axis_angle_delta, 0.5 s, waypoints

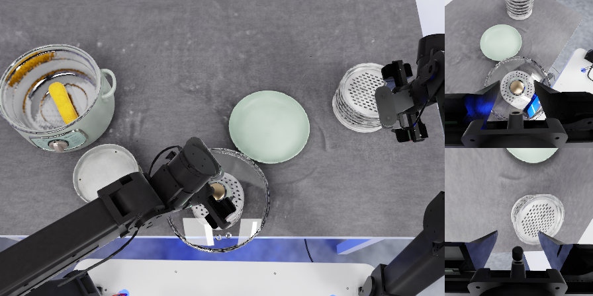R 396 -365 122, 23 3 -97, 96 16 24, 88. L 211 22 162, 35 -45 -82, -80 -60 -1, 73. Camera -1 -3 884, 37 2 -93, 0 -100 -2

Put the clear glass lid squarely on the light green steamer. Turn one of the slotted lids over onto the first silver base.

right position: -0.3 0.2 -0.4; rotation: 0.20 0.94 0.27 1.2
left position: 0.0 0.0 0.0; gripper: 7.2
